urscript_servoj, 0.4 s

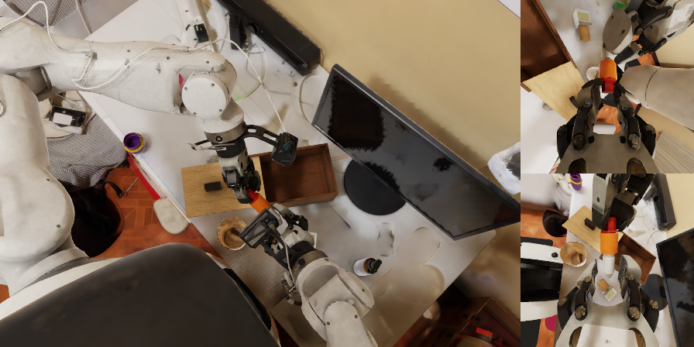R joints -42 -56 24 -115 -53 -27 40, 307 98 200, 8 82 -57, 96 8 25, 39. L joints 25 -20 -19 -114 -20 -10 -67, 290 164 224, -18 -61 -77, -61 -55 58, 20. Camera 200 -2 1041, 17 22 -96, 79 -61 0
servoj([-0.7409, -0.9737, 0.4136, -2.0015, -0.9179, -0.4751, 0.7033]) # right
rq_move(172) # right
servoj([0.4325, -0.3509, -0.3320, -1.9868, -0.3512, -0.1823, -1.1668]) # left
rq_move(213) # left

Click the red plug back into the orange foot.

servoj([-0.7348, -0.9069, 0.4390, -2.0587, -0.8753, -0.4752, 0.7378]) # right
rq_move(170) # right
servoj([0.4310, -0.3461, -0.3333, -1.9865, -0.3551, -0.1854, -1.1721]) # left
rq_move(255) # left
